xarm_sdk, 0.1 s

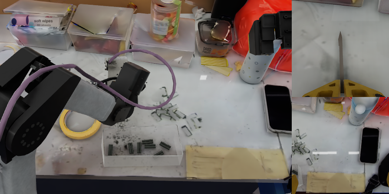R 275 -273 313, 49 0 -87, 1 -100 1, 94. L 392 64 26, 77 14 -62, 12 -99 -7, 3. Camera -119 -1 707, 58 -2 -82, -2 -100 2
right.set_servo_cartesian([275.4, -273.3, 313.0, 179.3, -29.3, 1.1])
right.set_gripper_position(850)
left.set_servo_cartesian([392.3, 64.3, 25.5, -173.2, -51.3, 1.8])
left.set_gripper_position(29)

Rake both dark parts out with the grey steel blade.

right.set_servo_cartesian([275.3, -273.3, 313.1, 179.3, -29.3, 1.1])
left.set_servo_cartesian([397.5, 49.8, 48.6, -178.6, -51.8, -9.1])
left.set_gripper_position(0)
